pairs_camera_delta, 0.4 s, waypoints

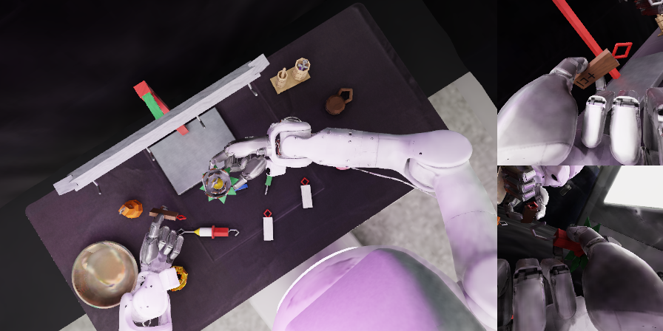R -68 47 842, -53 84 -6, 83 51 -24, 15, tips -47 -82 193, -45 -105 193, -27 -77 97, -7 -80 91, 11 -88 81. L -214 121 883, 36 -89 -27, 10 -25 96, 23, tips -47 79 192, -47 112 193, -27 77 97, -6 80 92, 12 87 83. Camera 1045, 0 -8 -100

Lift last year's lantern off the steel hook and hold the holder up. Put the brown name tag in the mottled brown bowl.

R: position x=+0 y=+0 z=+0 rotation rx=+0.1 ry=+0.0 rz=-0.1 grip=-15 | L: position x=-38 y=+39 z=+11 rotation rx=-3.4 ry=-23.0 rz=+11.7 grip=-20
